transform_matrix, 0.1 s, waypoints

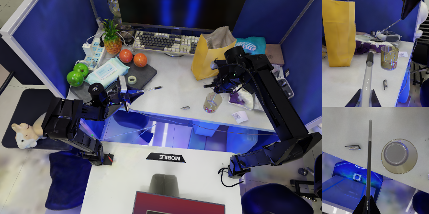R 280 -184 229, 25 21 -94, 30 -95 -13, 2. L 275 136 178, 33 -94 0, -94 -33 1, 8. Camera -176 14 894, 47 3 -88, 9 -100 1
right matrix: 0.921 0.297 0.252 0.280 0.248 -0.946 0.209 -0.184 0.301 -0.130 -0.945 0.229; gripper: 0.002
left matrix: 0.009 -0.942 0.334 0.275 0.008 -0.334 -0.942 0.136 1.000 0.011 0.005 0.178; gripper: 0.008

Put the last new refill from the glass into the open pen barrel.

right matrix: 0.870 0.429 0.243 0.307 0.349 -0.884 0.312 -0.145 0.349 -0.186 -0.918 0.250; gripper: 0.000
left matrix: 0.005 -0.945 0.328 0.275 0.004 -0.328 -0.945 0.135 1.000 0.006 0.002 0.178; gripper: 0.000
